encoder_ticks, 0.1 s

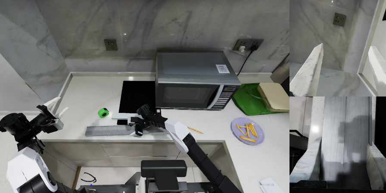R joints 42 158 -123 20 33 -38, 376 141 18, 0 73 -69, 100 2 2, 60. L joints 41 97 -51 -38 -71 80, 335 431 349, 87 -50 -4, -15 -18 -97, 62. Camera -62 58 885, 64 -1 -77, -1 -100 0
2527,3849,649,2272,2420,1613,60,2519,3154,1463,1611,1235,2956,62

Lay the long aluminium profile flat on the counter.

2527,3858,656,2287,2431,1614,82,2512,3177,1447,1633,1237,2948,62
